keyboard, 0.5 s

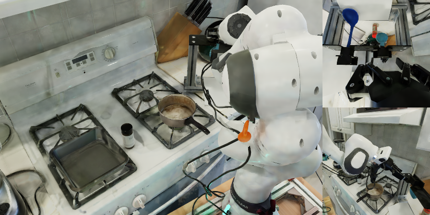R 242 552 995, 9 54 83, -100 2 9, 77. Camera 884, 0 68 73, 100 0 0

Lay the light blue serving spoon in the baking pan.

> a1 f2 x1
